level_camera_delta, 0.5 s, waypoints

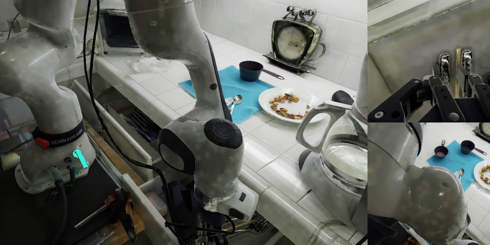R 65 636 365, -2 100 0, -30 -1 95, 29. Camera 691, 0 60 80, 100 -1 0

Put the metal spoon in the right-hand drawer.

R495322508500489498499
